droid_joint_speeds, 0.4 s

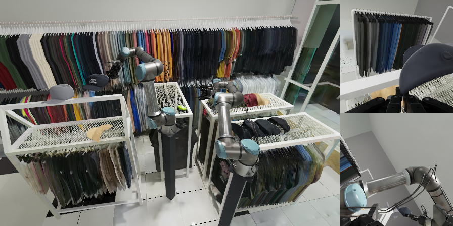R joints 124 -25 29 26 -37 -88, 295 262 308, -88 37 30, 42 31 85, 88. L joints 168 -78 68 -48 -44 34, -218 871 434, -78 -20 -59, -39 90 21, 7. Camera -915 -466 945, 64 56 -53, 65 -76 -2

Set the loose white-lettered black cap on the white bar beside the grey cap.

[0.00, 0.00, 0.00, 0.00, 0.00, 0.00, 0.00, 0.03, 0.14, -0.04, 0.06, 0.04, 0.14, 1.00]
